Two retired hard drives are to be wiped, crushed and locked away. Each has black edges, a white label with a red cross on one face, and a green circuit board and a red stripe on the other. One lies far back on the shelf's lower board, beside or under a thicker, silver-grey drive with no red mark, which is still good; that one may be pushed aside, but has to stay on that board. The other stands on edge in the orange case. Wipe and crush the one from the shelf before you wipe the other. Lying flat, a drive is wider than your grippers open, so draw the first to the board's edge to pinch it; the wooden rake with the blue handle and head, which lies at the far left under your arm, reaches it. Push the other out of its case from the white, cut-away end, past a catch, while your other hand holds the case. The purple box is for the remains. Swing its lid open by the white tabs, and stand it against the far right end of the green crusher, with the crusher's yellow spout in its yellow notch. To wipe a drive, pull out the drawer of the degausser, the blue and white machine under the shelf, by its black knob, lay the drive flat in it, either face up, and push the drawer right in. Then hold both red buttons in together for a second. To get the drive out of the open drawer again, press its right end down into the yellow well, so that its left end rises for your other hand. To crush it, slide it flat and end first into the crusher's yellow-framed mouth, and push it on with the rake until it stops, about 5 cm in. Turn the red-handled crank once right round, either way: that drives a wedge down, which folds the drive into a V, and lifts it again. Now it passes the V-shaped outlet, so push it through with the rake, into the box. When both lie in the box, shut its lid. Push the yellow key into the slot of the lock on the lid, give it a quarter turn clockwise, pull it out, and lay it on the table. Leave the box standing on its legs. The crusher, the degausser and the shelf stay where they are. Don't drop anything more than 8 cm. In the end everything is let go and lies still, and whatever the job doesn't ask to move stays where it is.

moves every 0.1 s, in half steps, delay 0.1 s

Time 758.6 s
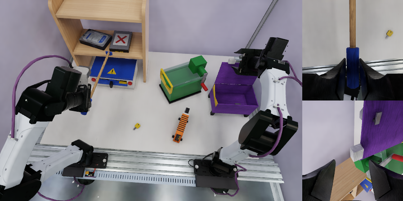C558 R600652397506561579496579439061 L442655341509575565599502485021

R506558441469504488500 L561450512512482497490
R505562448469504490500 L551456515512484495490
R505558446469504488500 L547458517512480495490
R505554446469504488500 L549460515514482495490
R505554444467504486500 L567454514514488495490
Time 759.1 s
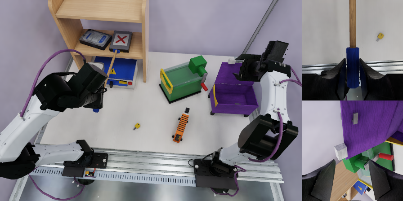C558 R602657390511570571497572430061 L455652342506576565599504487021

R501548450471502488500 L553456513516490493490
R500560442465502484500 L523464515514486495490
R500572434459504482500 L497472512514486495490
R501584424451506479495 L487468509514488495490
R503586416447508477495 L489470509512492495490
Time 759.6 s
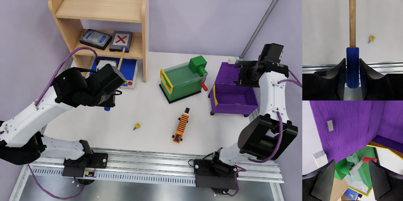C558 R603665384519579558499560420060 L464650343505575566599504488021

R507588413443508477495 L491470509512494495490
R509590411440508476500 L491472509512494495490
R508572427453506483500 L493476508510494497490
R508574431453506483500 L492486504508496498490
R508572435455508485500 L496492502
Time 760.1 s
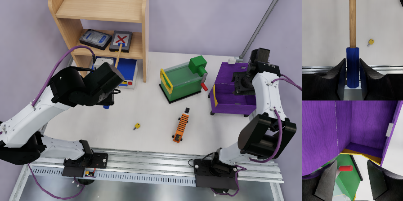C558 R603675374531588537501539408055 L464647344504572569600502491021

R508570435455508485500
R505558446463506490500
R505552448467506490500
R505546452469506492500
R503546452469504492500
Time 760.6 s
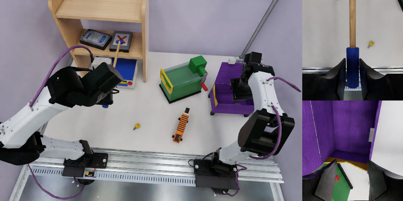C558 R604682368537590523500525403055 L463646344504571570600502492021

R501544454469504492500
R501542454472504494500
R501540454472504494500
R501540454472504494500
R501538456472504494500
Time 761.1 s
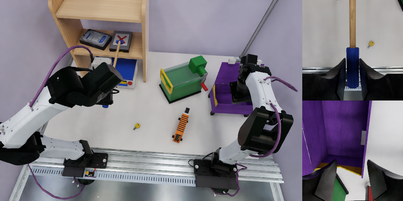C558 R605686366540590516499518402055 L463646344504571570600502492021

R499534458476502495500
R500528462478502495500
R500524464480502497500
R500520466482500497500
R498520468482500497500
